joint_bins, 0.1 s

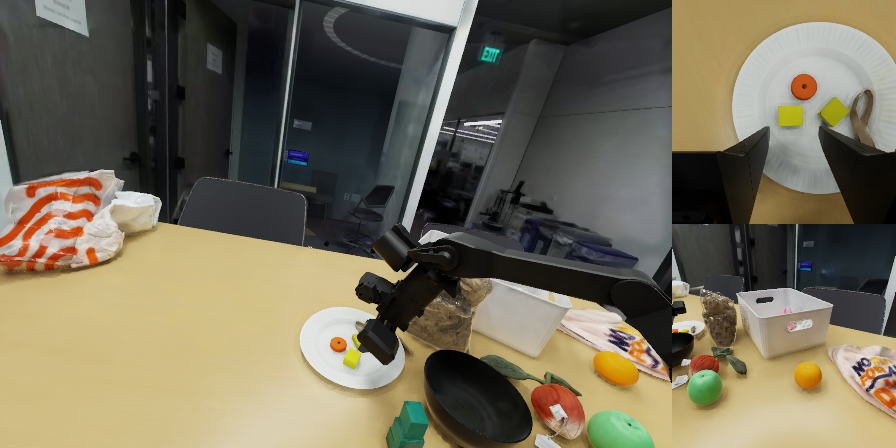R joints 41 140 128 -56 -6 -15, 412 384 70, 21 32 -92, 85 -53 1, 46. Camera 7 562 431, 93 -16 -32, -11 -98 19

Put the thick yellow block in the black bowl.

129 134 131 131 128 128 138
